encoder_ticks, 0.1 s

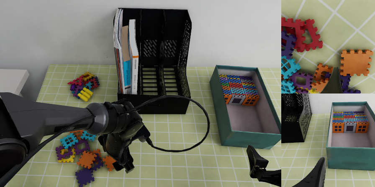R joints 1 -1 0 0 26 3, 169 -293 151, 93 2 -36, 1 -100 -5, 100. L joints -52 103 -56 9 55 -2, 197 107 42, 1 20 -98, -81 -57 -13, 57. Camera -55 34 629, 65 -1 -76, 1 -100 1
2063,2036,2053,2053,2344,2082,100,1460,3224,1415,2149,2677,2028,57

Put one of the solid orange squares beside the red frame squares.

2063,2036,2053,2053,2344,2082,100,1463,3253,1438,2162,2629,2006,56
